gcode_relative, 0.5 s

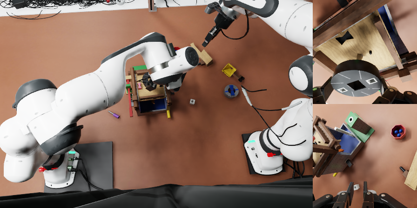R 478 -249 273, -27 47 -84, 67 -54 -51, 22. L 317 41 235, 23 45 -86, -89 45 0, 81. Camera -165 28 1171, 35 -1 -94, -6 -100 -1

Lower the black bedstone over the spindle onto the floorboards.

T2 G91 G1 X1.0 Y1.0 Z-26.3 A-0.2 B0.0 C0.4 S40.7
